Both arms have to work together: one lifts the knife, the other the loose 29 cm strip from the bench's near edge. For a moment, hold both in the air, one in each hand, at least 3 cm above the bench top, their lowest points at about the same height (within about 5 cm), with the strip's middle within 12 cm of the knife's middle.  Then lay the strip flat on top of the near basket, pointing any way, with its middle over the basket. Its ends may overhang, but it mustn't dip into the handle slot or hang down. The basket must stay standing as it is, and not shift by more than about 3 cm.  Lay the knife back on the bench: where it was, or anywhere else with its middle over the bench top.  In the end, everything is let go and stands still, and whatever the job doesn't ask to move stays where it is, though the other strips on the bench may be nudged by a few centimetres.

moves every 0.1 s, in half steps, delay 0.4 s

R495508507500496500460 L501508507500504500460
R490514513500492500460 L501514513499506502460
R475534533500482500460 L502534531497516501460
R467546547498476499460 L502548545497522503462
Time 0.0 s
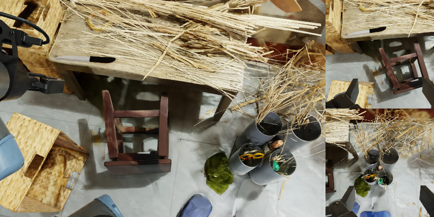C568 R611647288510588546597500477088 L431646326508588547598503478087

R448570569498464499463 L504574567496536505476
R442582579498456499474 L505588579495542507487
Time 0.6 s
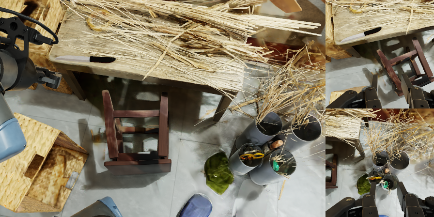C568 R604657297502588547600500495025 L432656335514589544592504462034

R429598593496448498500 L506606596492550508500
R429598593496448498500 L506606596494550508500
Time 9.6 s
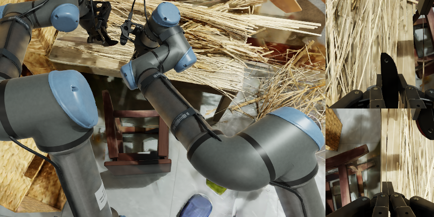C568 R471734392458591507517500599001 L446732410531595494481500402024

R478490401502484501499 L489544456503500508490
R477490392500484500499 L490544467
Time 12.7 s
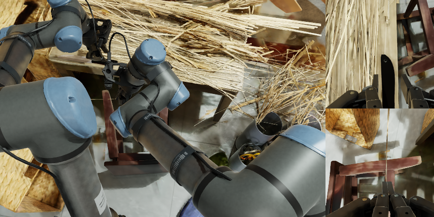C568 R458732352458591497492500600001 L443737400526597498481503402034

R379508443500468500499 L551368472521500496500
R379508443500468500499 L558368471521500496500
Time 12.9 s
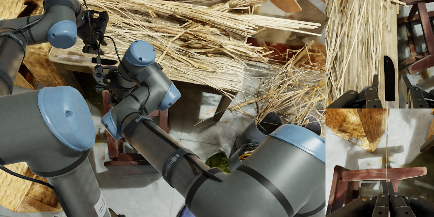C568 R450732348458590493485500599001 L444724400527596504481509402034

R382508445500468500499 L559376469519500495500
R385508448500470500499 L559380469519500495500
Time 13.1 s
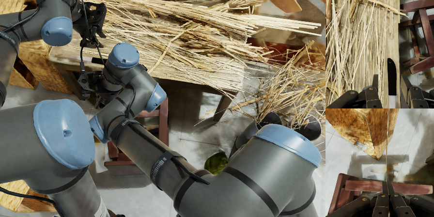C568 R440733343459590489475500597001 L446711398529595510481516403034

R404512456500474500499 L547400472517500496500
R422516464500480500499 L540416478514500497500
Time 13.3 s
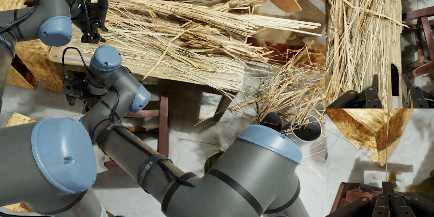C568 R429733338460590485465500594001 L451699396530594516482522404034

R457532479498488499499 L525446487510500498500
R477544488498494499499 L519462491507500499500
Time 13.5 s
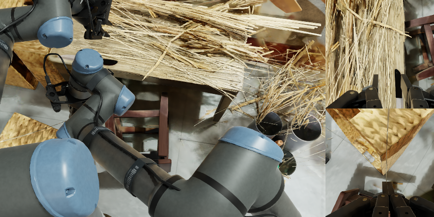C568 R418733333461590481456500590001 L456688393531592522482528406034

R494548498 L509482495
R496540498 L505492498
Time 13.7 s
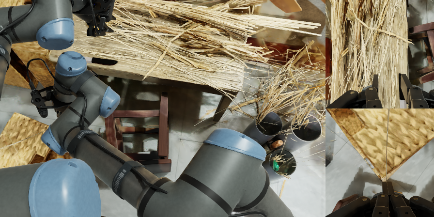C568 R409734329463590478449500586001 L461679391532591527482534407034

R498530499
R499524497
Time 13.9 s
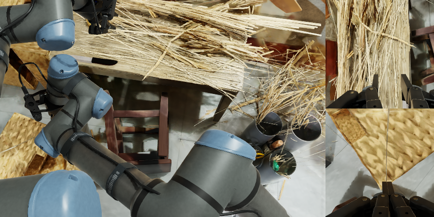C568 R406736327464590477446500584001 L463675390533590529483536408034

R499516497
R501510498
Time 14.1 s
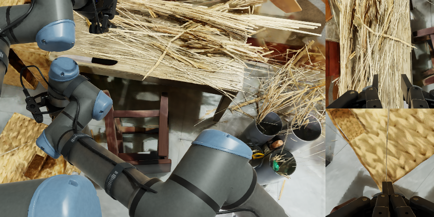C568 R405740327464590476445500584001 L464673389533589530483537409034

R500508500
R500508500
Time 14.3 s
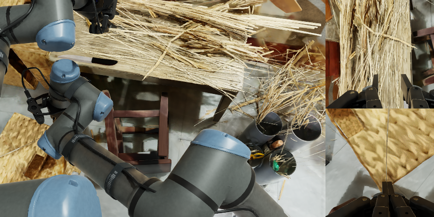C568 R405742327464590476445500584001 L464673389533589530483537409034

R500508500
R500508500
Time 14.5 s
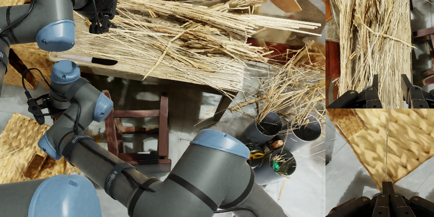C568 R405743327464590476445500584001 L464673389533589530483537409034

R500506500
R501506498
R501508498
R501508498
R500506500
R500506500
R501506498
R503508499
R501508498
R501506498
R501506498
R503506499500500500525
R503506499500500500525
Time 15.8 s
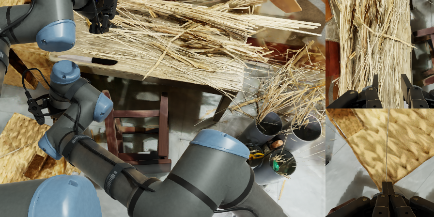C568 R405743327464590476445500584001 L464673389533589531483537409034

R503506499500500500525
R503508499499500497513
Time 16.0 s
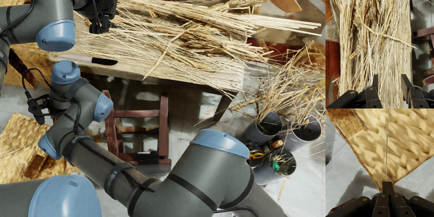C568 R405743327464590476445500584001 L464673389533589531483537409034

R506496501
R511486505
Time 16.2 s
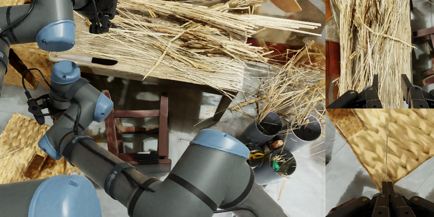C568 R405743327463590477445499584007 L464673389533589531483537409034

R534464508
R553442514
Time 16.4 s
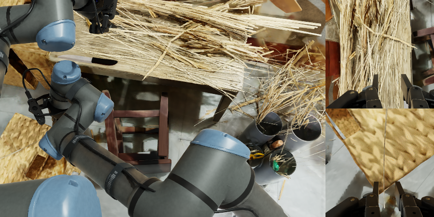C568 R405743327463590477445499584025 L464673389533589531483537409034

R574434510
R577440507
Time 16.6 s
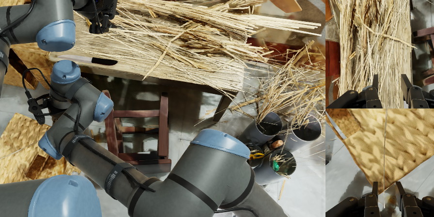C568 R405743327464590476445500584026 L464673389533589531483537409034

R563456506
R541468505
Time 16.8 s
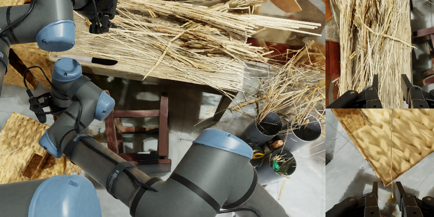C568 R408740328465590476445501584026 L464673389533589531483537409034

R518486503
R508494501
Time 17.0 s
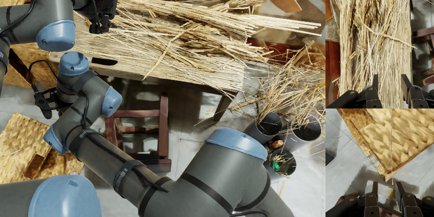C568 R415734329464590476445501584026 L464673389533589531483537409034

hold
hold
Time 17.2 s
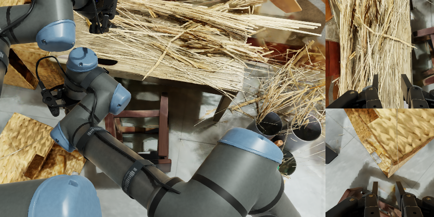C568 R421730329464590476445500584026 L464673389533589531483537409034

hold
hold
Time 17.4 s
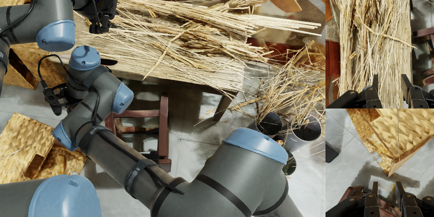C568 R422729329464590476445500584026 L464673389533589531483537409034

hold
hold
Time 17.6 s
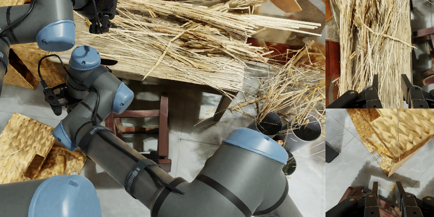C568 R422729329464590476445500584026 L464673389533589531483537409034

hold
hold
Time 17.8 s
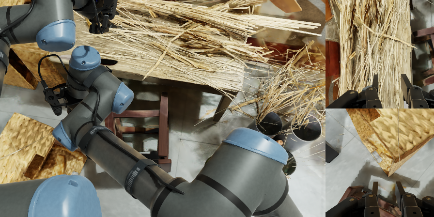C568 R422729329464590476445500584026 L464673389533589531483537409034

hold
hold
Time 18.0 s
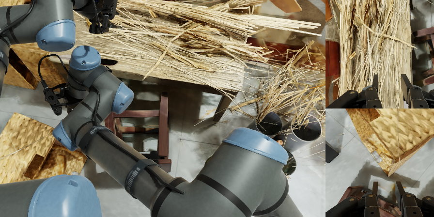C568 R422729329464590476445500584026 L464673389533589531483537409034

hold
hold
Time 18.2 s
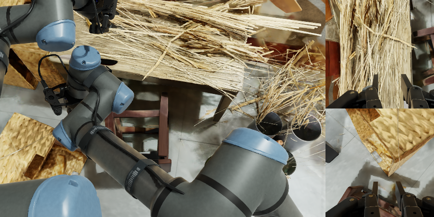C568 R422729329464590476445500584026 L464673389533589531483537409034

hold
hold
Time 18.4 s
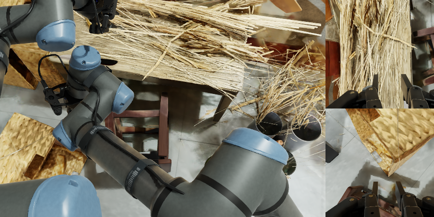C568 R422729329464590476445500584026 L464673389533589531483537409034

done
